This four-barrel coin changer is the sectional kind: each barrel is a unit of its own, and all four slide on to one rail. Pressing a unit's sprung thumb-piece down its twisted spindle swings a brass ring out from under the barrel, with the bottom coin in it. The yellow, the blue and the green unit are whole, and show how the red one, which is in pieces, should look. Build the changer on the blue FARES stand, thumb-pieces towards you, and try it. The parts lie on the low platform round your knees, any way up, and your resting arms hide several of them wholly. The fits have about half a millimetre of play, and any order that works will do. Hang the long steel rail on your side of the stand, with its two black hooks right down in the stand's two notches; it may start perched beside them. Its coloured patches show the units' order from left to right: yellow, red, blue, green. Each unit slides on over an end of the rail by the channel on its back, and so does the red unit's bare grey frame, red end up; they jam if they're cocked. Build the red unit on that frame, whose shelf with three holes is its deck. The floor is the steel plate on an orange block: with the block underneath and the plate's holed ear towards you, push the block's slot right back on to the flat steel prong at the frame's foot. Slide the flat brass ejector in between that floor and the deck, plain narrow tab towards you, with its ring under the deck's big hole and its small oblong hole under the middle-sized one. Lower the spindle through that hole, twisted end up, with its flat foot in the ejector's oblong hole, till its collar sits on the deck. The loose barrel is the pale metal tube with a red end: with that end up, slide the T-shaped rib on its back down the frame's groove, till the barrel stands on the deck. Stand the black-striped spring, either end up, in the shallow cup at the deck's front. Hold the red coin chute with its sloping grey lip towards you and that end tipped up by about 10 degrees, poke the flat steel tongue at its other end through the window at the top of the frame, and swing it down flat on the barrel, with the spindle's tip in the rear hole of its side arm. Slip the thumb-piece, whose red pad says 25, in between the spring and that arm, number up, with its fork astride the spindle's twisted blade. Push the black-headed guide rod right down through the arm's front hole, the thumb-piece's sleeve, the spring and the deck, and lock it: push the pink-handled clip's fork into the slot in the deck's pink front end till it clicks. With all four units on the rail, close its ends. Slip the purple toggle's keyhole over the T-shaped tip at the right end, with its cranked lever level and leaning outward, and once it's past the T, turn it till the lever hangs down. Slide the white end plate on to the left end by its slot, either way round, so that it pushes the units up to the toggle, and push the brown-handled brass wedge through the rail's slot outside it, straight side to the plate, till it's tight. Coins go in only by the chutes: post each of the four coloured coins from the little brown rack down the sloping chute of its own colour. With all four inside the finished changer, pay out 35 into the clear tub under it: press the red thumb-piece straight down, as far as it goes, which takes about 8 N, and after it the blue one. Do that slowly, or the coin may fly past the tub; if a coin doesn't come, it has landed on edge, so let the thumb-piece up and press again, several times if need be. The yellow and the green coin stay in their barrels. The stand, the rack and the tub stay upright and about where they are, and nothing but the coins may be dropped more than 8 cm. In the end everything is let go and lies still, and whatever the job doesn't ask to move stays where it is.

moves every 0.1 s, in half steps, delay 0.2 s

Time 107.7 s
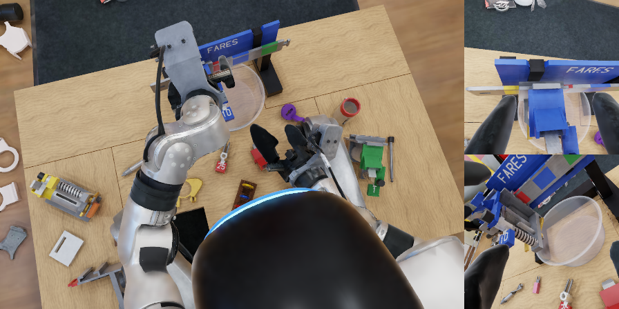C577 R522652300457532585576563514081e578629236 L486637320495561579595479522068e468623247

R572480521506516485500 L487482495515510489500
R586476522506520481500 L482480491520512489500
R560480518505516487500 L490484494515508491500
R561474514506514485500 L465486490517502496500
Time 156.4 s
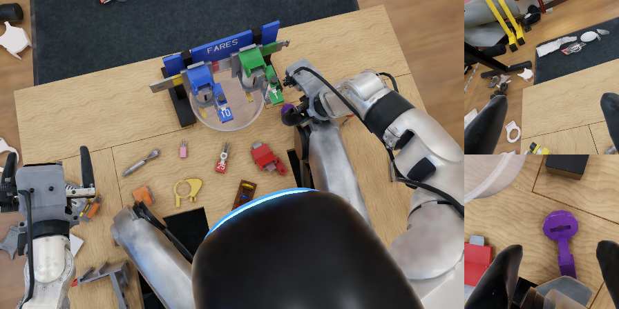C577 R535681315469593518581516556059e567616277 L431629281474528593591538514083e446605195

R505500504 L484480502504496506500
R503500503 L484478502504496506500
L484478502504496506500
L484478502504498506500
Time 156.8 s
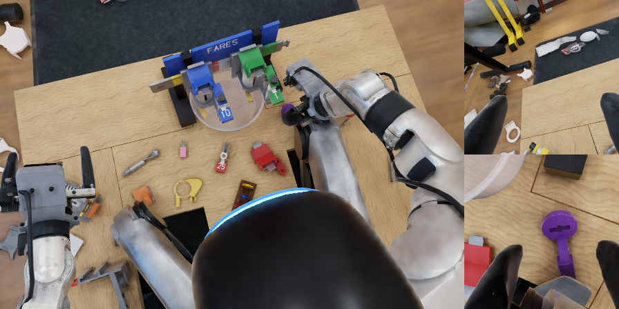C577 R535681315469593518581516556059e567616277 L431629281474528592591539514083e446605195

L483480504503498508500
L483480504503498508500
L483480504504496506500
L484480502504496506500
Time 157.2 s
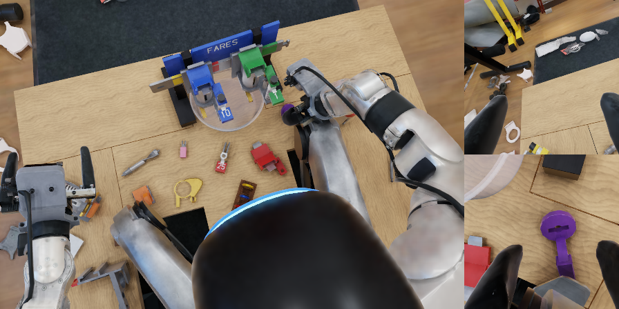C577 R535681316469593519581516556059e567616277 L431629281474528593591538514083e446605195

L483478504504496506500
L483478504504496506500
L484478502504496506500
L484480502503496508500
L486480503503498508500
L485478505503498508500
L485480505504498506500
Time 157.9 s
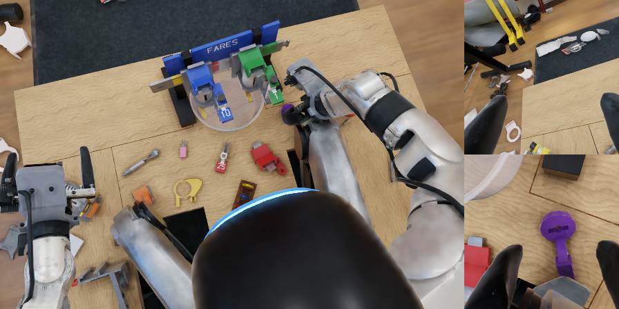C577 R535681316469593519582516556059e567616277 L430629281474528592591539514083e446605195

L486480503504498506500
L484480502504496506500
L484478502504496506500
L483478504504496506500
L483478504504498506500
L484480502504498506500
L484480502504496506500
L481478503504496506500
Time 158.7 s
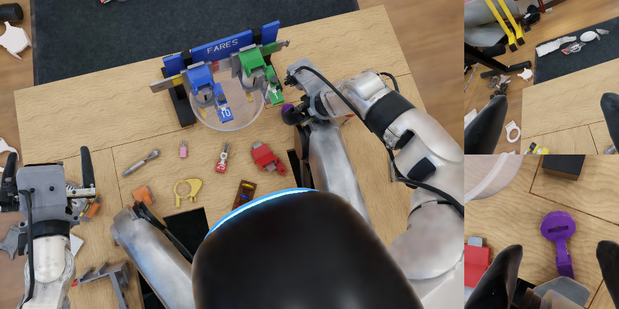C577 R535681316469593519582516556059e567616277 L431629281475528593591539513083e446605195

L481478503504496506500
L483478504503496508500
L483478504503496508500
R498514504 L483478504504496506500
